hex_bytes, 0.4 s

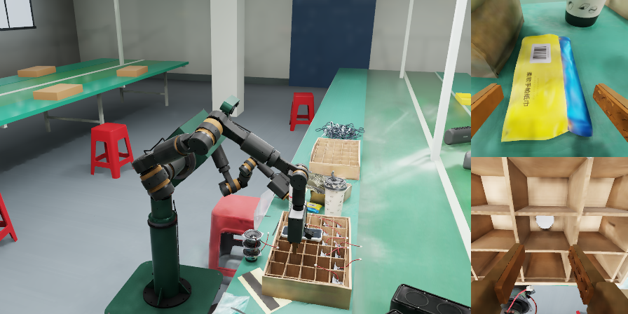R 204 777 1230, 0 100 -1, -25 -1 -97, 35. L 293 863 1779, 72 58 -38, -47 0 -88, 72. Base. Camera 897, 0 34 94, 100 0 0

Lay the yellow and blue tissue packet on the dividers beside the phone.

80080080080080080083380A80B823808803802000800800800
